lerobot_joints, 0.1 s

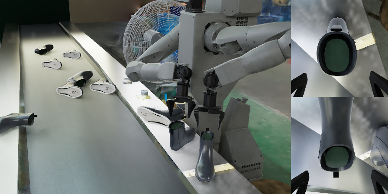R joints -57 -6 89 116 53 28 86, 286 265 204, 24 34 -91, -69 72 8, 89. L joints 49 113 -84 -147 -28 15 63, 220 428 205, 11 21 -97, -86 50 1, 89. Camera 961 1642 854, -32 -88 -34, -94 34 0
{"right_j1.pos": -56.6, "right_j2.pos": -5.5, "right_j3.pos": 88.8, "right_j4.pos": 115.5, "right_j5.pos": 52.9, "right_j6.pos": 28.0, "right_j7.pos": 86.0, "right_grip.pos": 99, "left_j1.pos": 49.2, "left_j2.pos": 112.8, "left_j3.pos": -84.0, "left_j4.pos": -146.8, "left_j5.pos": -28.1, "left_j6.pos": 15.3, "left_j7.pos": 63.0, "left_grip.pos": 99}

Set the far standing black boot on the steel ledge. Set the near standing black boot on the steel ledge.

{"right_j1.pos": -60.3, "right_j2.pos": -4.7, "right_j3.pos": 86.4, "right_j4.pos": 118.6, "right_j5.pos": 47.2, "right_j6.pos": 25.9, "right_j7.pos": 89.9, "right_grip.pos": 100, "left_j1.pos": 50.4, "left_j2.pos": 116.1, "left_j3.pos": -80.1, "left_j4.pos": -148.4, "left_j5.pos": -24.7, "left_j6.pos": 13.2, "left_j7.pos": 64.9, "left_grip.pos": 99}
